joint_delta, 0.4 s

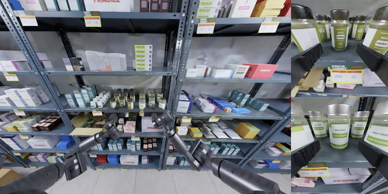R joints 146 -96 -121 -75 -35 71 40, 745 -68 46, 99 0 -17, 0 -100 0, 80. L joints 43 77 -35 -94 30 84 -61, 736 252 45, 98 3 -18, 3 -100 0, 70. Torso joints 204. Base. Camera 52 0 496, 89 0 -45, 0 -100 0

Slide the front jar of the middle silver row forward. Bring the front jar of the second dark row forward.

R514502505530509484505499 L490499499530492476491501 B500500500
